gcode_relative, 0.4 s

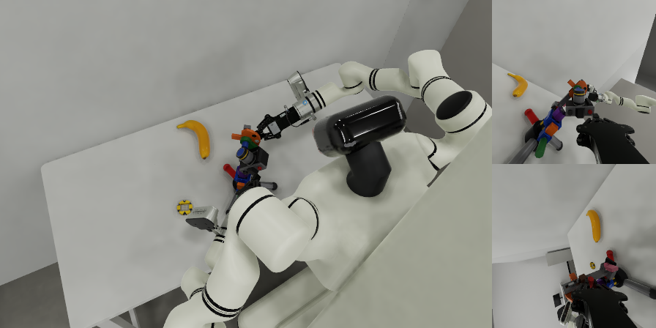R 386 -8 195, 12 92 -37, -29 -33 -90, 14. L 257 72 199, 61 -79 2, -57 -42 71, 0. Camera -176 348 1035, 48 -27 -83, -49 -87 0

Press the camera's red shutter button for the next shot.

T1 G91 G1 X0.0 Y0.0 Z0.0 A0.0 B0.0 C0.0 S0.0
T2 G91 G1 X4.8 Y-10.1 Z-0.5 A-0.2 B-0.4 C0.2 S0.0
